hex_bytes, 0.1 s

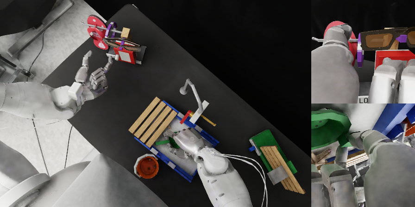R 47 948 48, -54 84 2, 17 14 -98, 11, tips -38 -89 191, -35 -106 191, -19 -80 96, 0 -82 92, 20 -87 81. L -203 802 350, 35 -44 83, 77 63 1, 69, tips -52 63 200, -51 142 200, -17 78 100, 1 80 93, 21 83 84. Camera 998, 0 98 21, 100 0 0

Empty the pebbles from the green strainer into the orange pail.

7FD80280C800800800FFF80080080080080080080080080080080080080080080080080080080080080043B800800800800800800800800800800800800800800800
